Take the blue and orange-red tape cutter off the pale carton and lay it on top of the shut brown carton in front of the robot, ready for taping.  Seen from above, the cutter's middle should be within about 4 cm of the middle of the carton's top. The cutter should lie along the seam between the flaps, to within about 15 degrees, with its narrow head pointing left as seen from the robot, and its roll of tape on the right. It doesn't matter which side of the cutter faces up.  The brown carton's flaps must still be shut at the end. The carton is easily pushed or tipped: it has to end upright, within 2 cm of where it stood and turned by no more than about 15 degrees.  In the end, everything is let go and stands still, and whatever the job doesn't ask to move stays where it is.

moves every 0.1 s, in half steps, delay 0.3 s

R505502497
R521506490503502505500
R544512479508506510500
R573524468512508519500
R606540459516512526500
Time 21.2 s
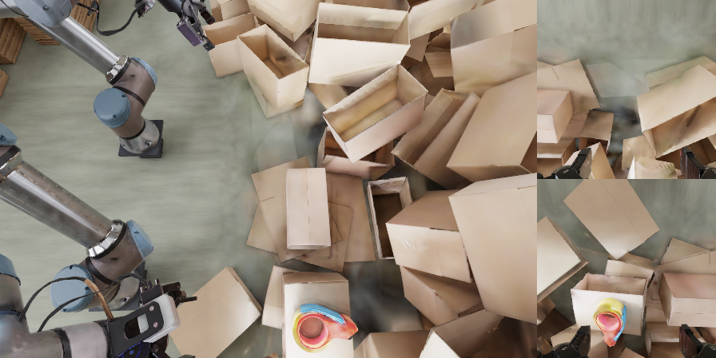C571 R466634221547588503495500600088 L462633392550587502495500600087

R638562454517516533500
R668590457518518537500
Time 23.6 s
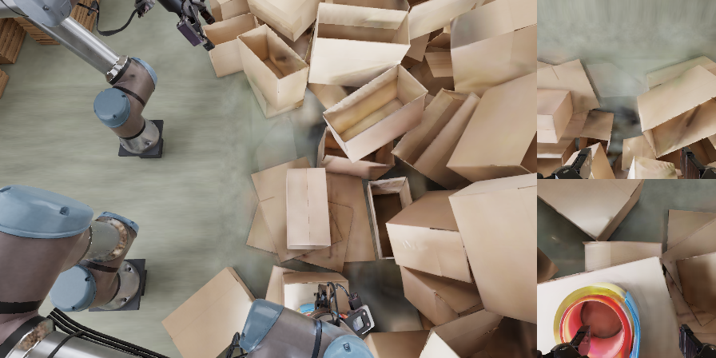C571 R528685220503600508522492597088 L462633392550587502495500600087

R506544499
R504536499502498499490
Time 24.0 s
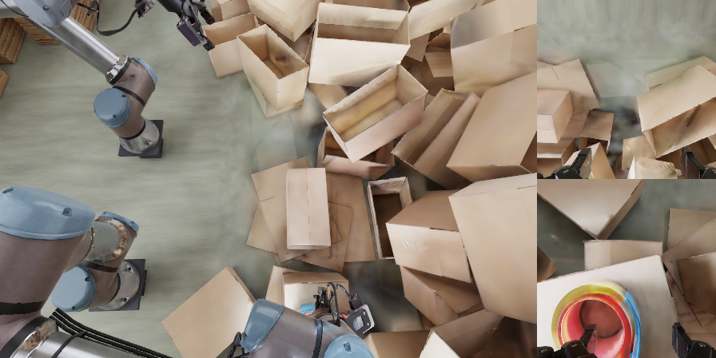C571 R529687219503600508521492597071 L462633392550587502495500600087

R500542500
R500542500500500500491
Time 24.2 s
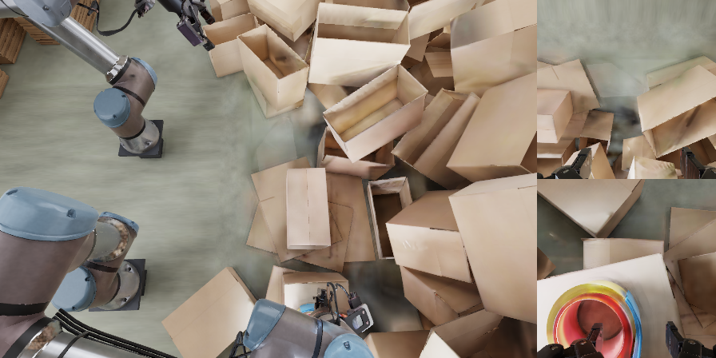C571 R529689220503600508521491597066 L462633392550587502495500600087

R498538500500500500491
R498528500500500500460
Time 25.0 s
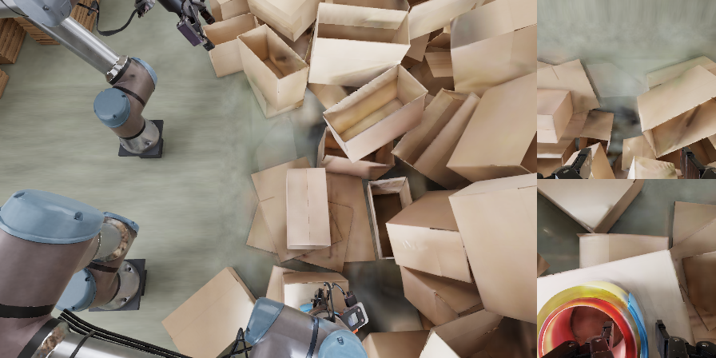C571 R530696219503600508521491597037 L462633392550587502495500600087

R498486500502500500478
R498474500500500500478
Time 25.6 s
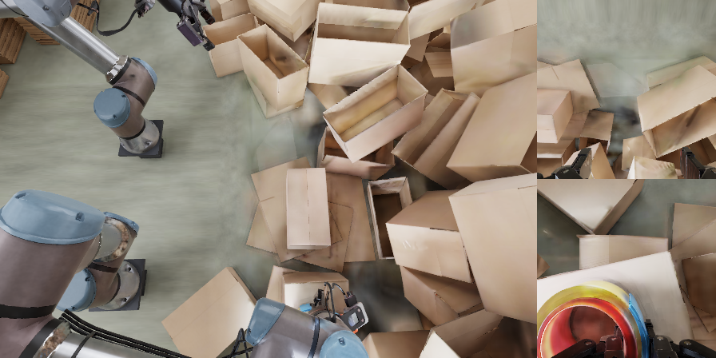C571 R530696220503600509521491597023 L462633392550587502495500600087

R498452500
R498464500
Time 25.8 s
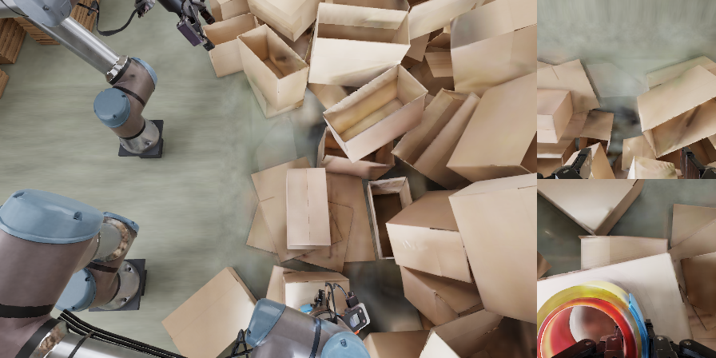C571 R530694219503600509521491597023 L462633392550587502495500600087

R498476500
R500484500
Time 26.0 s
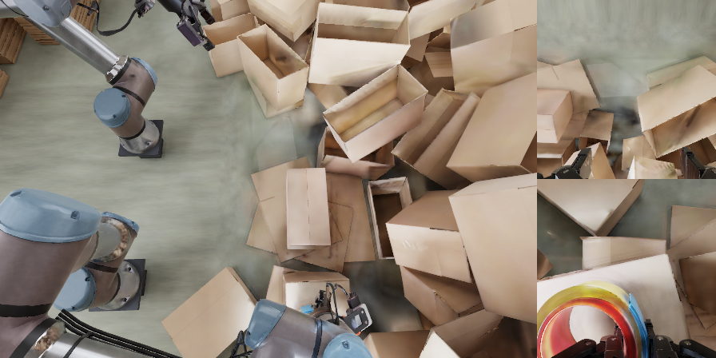C571 R530691219503600509521491597023 L462633392550587502495500600087

R500490500
R500492500
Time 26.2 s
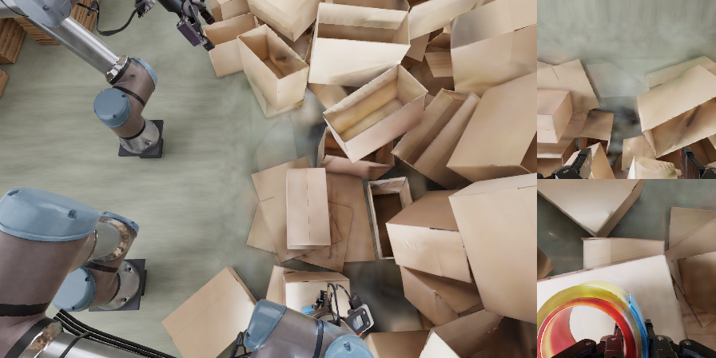C571 R530689219503600508521491597023 L462633392550587502495500600087

R500496500
hold
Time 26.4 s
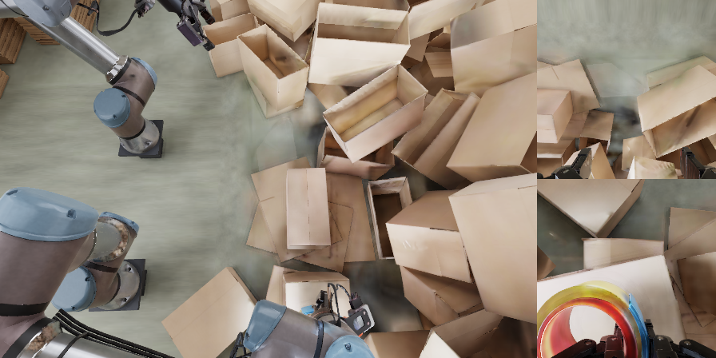C571 R530688219503600508521491597023 L462633392550587502495500600087

hold
hold
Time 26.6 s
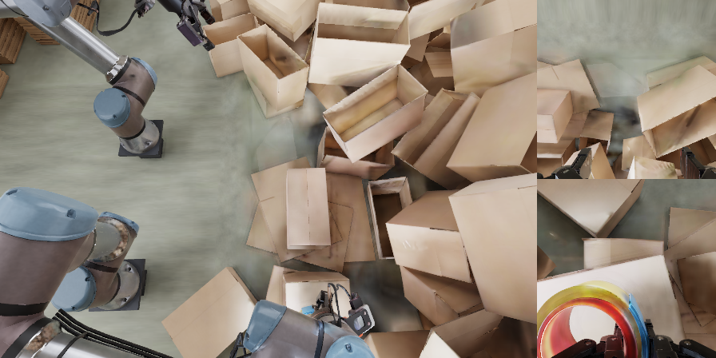C571 R530687219503600508521491597023 L462633392550587502495500600087

R500500510500494500490
R503502538499480498490
R506508581497456495490
R509512629494430492490
R506520678492406492490
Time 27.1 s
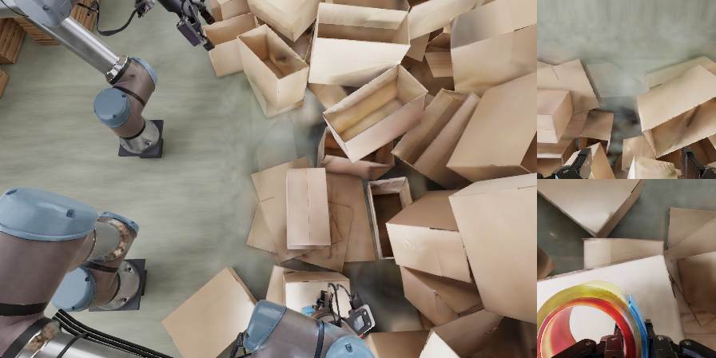C571 R530687220503600508520491598023 L462633392550587502495500600087

R498524717488384489490
R487526748486370489490
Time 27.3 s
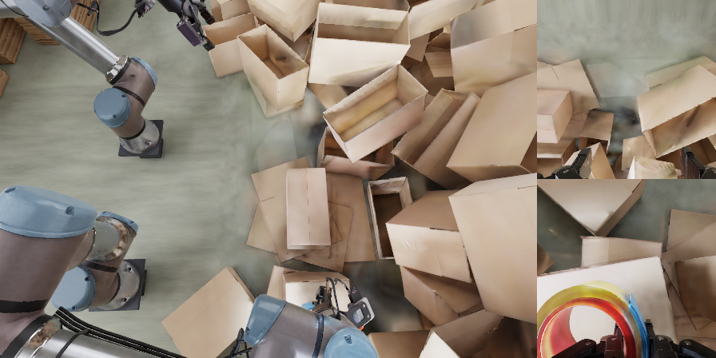C571 R530687224503600508513492599023 L462633392550587502495500600087

R487522698490396489490
R474522706490390489490
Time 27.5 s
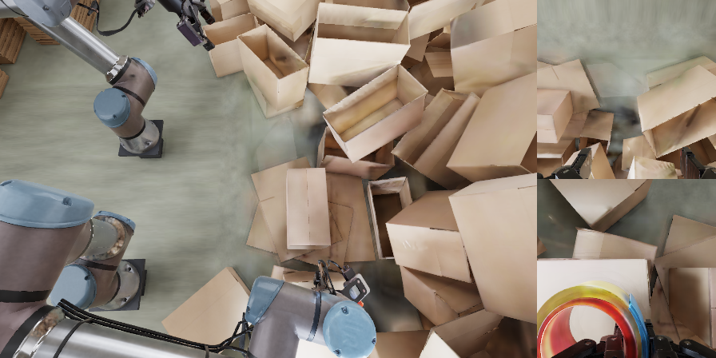C571 R531689236504600507489494599023 L462633392550587502495500600087

R464522707490388489490
R453522717488384489490
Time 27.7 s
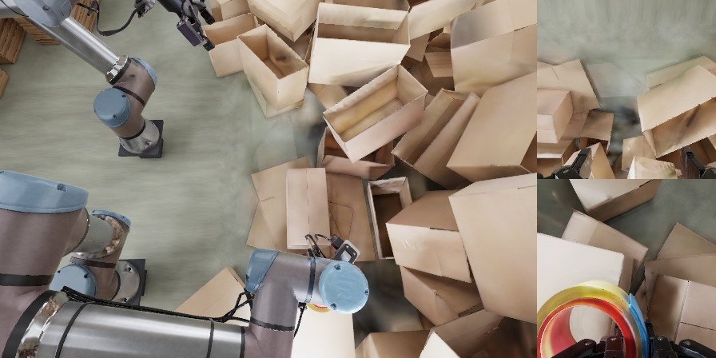C571 R531690247504600505469496595023 L462633392550587502495500600087

R446522711488386489490
R447520685490400491490
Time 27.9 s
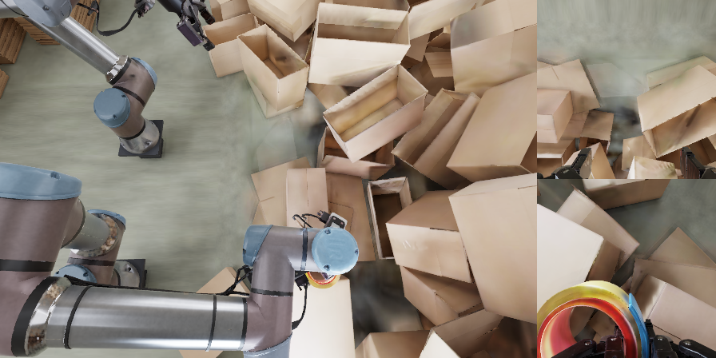C571 R529691260505600504449499586023 L462633392550587502495500600087

R457516642491424494490
R468510593495450497490
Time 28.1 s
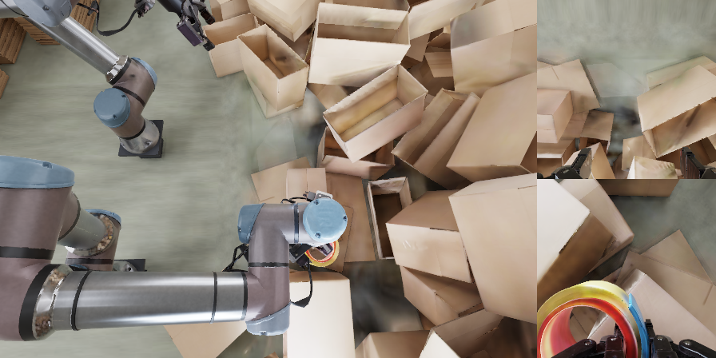C571 R527692272507600504430502571023 L462633392550587502495500600087

R481508555497470497490
R489506528498484500490
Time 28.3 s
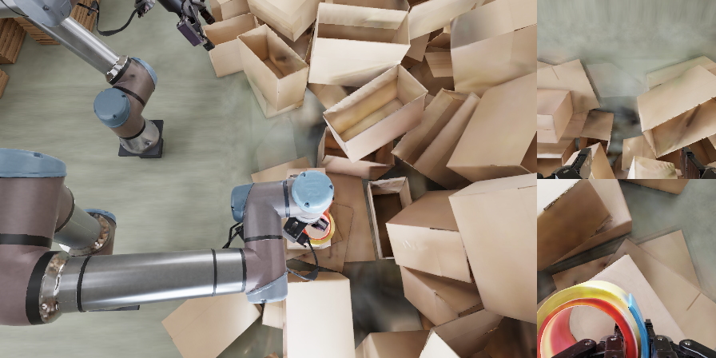C571 R524693284508600503416505554023 L462633392550587502495500600087

R495506513498492500490
R497504505
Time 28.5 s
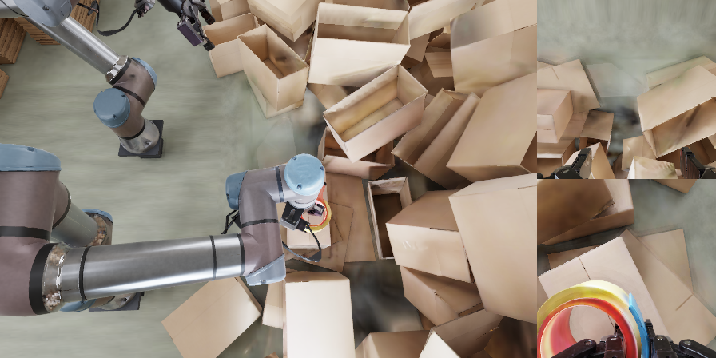C571 R522694291509600503410507543023 L462633392550587502495500600087

R498504501
R500504502
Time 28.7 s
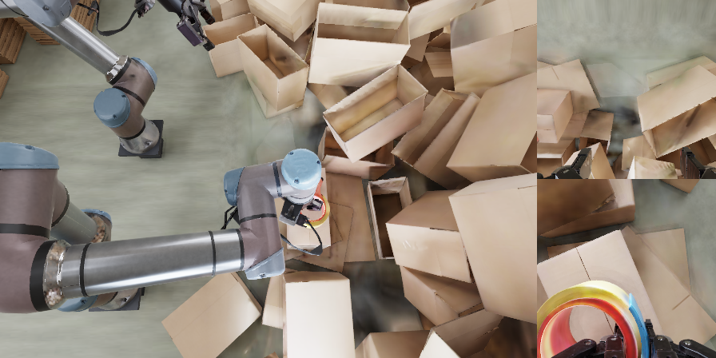C571 R521694293509600502408507539023 L462633392550587502495500600087

R500504500
R500504500
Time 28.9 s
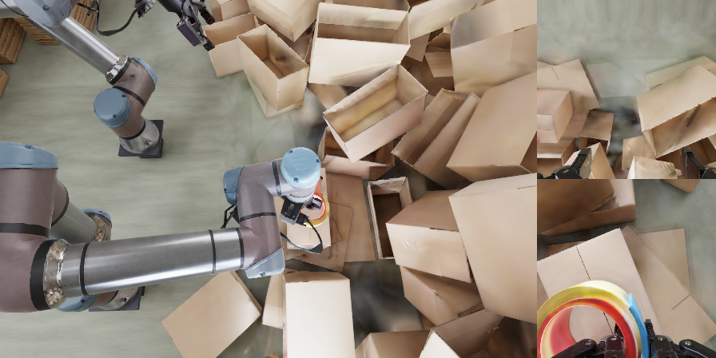C571 R521694293509600502408508538023 L462633392550587502495500600087

R500504500
R500504500
R500504500
R500504500
R500504500
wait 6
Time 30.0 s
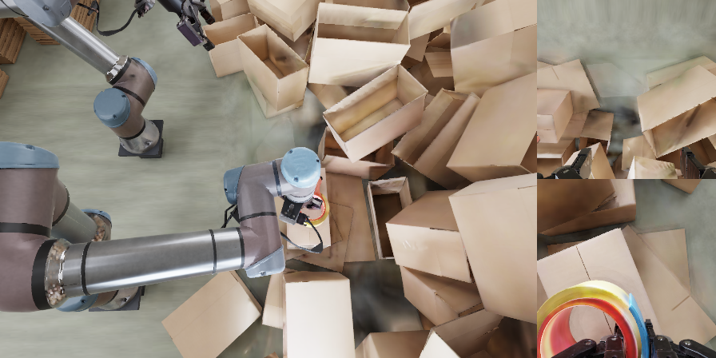C571 R521695293509600502408508538023 L462633392550587502495500600087

R500504500
R502506499
R502510499
R505512497
R505512497
R505510497
R505510497500502498490
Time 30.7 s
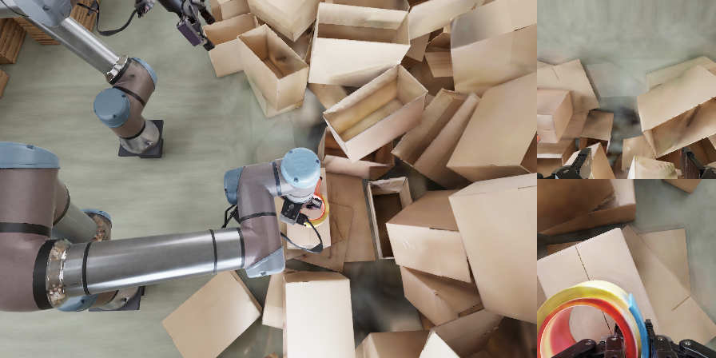C571 R521695293509600502408508538023 L462633392550587502495500600087

R505508497
R503508497
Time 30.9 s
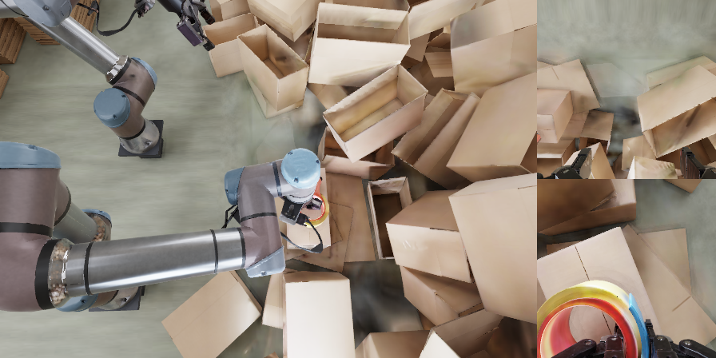C571 R521696293509600502408508538023 L462633392550587502495500600087

R503508495
R503508495
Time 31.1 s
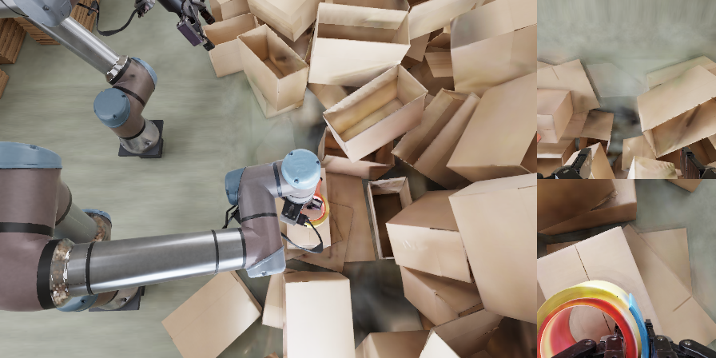C571 R521697293509600502408508538023 L462633392550587502495500600087

R503508495
R503508497
